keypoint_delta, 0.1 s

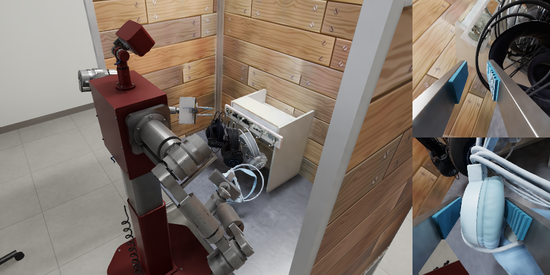R 89 897 959, 8 55 83, 75 51 -42, 56. L 19 731 1319, 100 3 -3, -4 84 -54, 27. Camera 1057, 0 56 83, 100 0 0

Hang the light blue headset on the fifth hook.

R516501481536512487484458528 L500500500500504498500496503
